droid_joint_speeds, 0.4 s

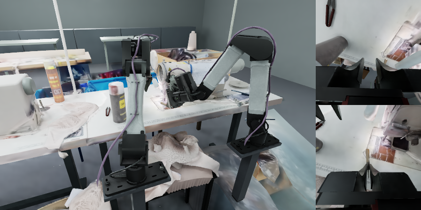R joints 42 99 38 35 25 10, 358 -19 59, 88 22 -41, 26 -96 4, 7. L joints -20 132 130 -76 -12 -42, 445 97 126, 27 12 -96, 38 -92 -1, 36. Camera -394 322 480, 83 -31 -46, -35 -94 0

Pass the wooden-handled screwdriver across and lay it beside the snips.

[0.08, 0.24, 0.37, -0.13, -0.08, -0.03, 1.00, 0.00, 0.00, 0.00, 0.00, 0.00, 0.00, 0.57]
